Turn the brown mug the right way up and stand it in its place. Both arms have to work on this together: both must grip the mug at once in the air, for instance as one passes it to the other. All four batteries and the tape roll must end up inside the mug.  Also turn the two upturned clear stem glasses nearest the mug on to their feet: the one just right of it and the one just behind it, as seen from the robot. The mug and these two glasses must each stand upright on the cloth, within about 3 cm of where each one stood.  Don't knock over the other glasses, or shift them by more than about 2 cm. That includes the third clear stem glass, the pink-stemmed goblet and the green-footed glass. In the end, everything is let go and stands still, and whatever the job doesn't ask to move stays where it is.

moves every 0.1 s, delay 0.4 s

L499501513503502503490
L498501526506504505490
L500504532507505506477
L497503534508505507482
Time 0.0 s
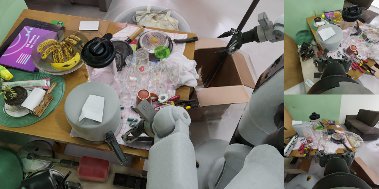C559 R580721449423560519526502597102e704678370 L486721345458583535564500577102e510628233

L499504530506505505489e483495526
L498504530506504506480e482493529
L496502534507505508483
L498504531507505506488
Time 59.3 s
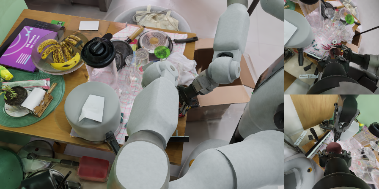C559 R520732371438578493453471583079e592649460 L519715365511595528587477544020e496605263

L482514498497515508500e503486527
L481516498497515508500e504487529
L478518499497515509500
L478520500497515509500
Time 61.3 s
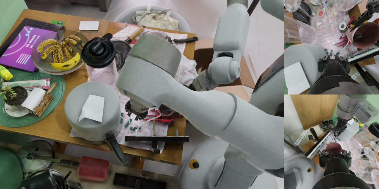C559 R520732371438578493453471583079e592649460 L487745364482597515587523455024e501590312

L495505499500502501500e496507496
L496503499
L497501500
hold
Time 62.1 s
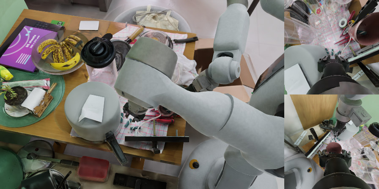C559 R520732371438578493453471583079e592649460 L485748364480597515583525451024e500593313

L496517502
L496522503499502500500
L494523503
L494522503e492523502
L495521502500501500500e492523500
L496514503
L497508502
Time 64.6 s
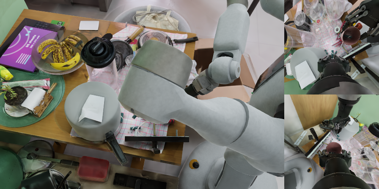C559 R520732371438578493453471583079e592649460 L494730362487597521581522446013e504580299

L536493510504503495490
L522495507503502497490
L519507509502502497490
L521516515502502497490
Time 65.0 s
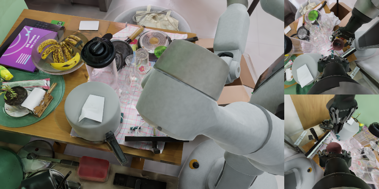C559 R520732371438578493453471583079e592649460 L510717362496596527579519442013e511571290

L518514511501502497490
L508515509
L501518509
L502519507
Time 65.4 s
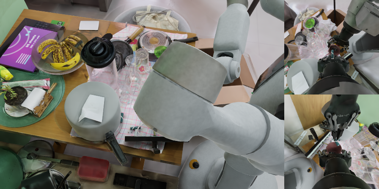C559 R520732371438578493453471583079e592649460 L520718366502595531578518440013e510572291

L500511506
L500509505
L500509505
L501509504
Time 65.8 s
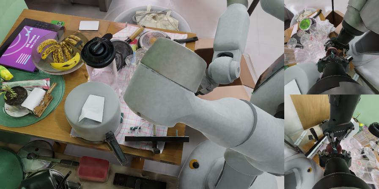C559 R520732371438578493453471583079e592649460 L523725369504595531578517439013e506578298

L500506504
L500505504
L500505503e495508499
L500505503e494508498
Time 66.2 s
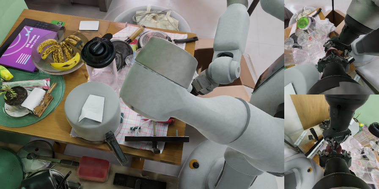C559 R520732371438578493453471583079e592649460 L523730371504595531578517439013e504581301

L499504503
L499504503
L499502502
hold
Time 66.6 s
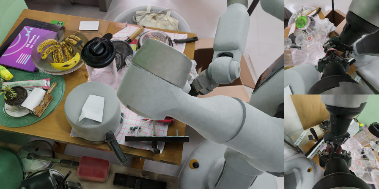C559 R520732371438578493453471583079e592649460 L524732372504595531578516439013e503583303

hold
hold
hold
L499500500501500500514
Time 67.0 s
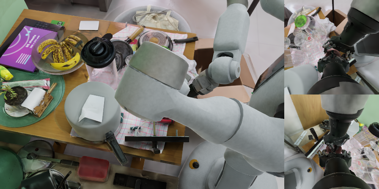C559 R520732371438578493453471583079e592649460 L524733372504595531578516439013e501585303

L499500500501500500508
L500500499500499500505
hold
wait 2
L499486495
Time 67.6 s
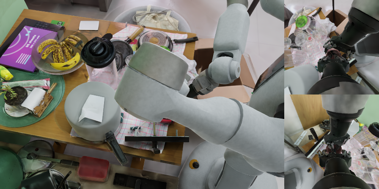C559 R520732371438578493453471583079e592649460 L523733373504595532578517440020e501585303

L499472490
L492460485500503501500
L488456481499507500500
L478471487499512500505
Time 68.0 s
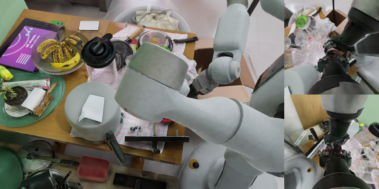C559 R520732371438578493453471583079e592649460 L524732372504595532578517440020e502584301

L471489492498517500505
L466502494497518501507
L463506497498517501505
L467516495497517500505
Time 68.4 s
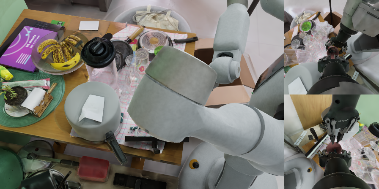C559 R520732371438578493453471583079e592649460 L521717366507595530572516433021e508574290

L467522495497516501500
L478516498498510501500
L481518498499509500500
L480525497499512500500
